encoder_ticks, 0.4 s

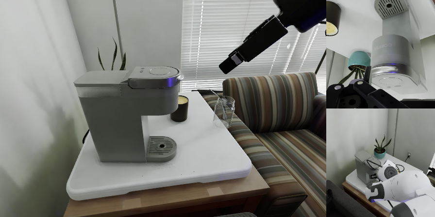R joints 17 -18 3 -164 5 187 -4, 477 167 346, 63 22 -74, -32 95 0, 88. Camera 315 481 442, 65 -55 -52, -66 -75 -3
2247,1846,2083,186,2108,4180,2000,88

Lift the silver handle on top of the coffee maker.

2285,1936,2054,230,2102,4257,1994,88
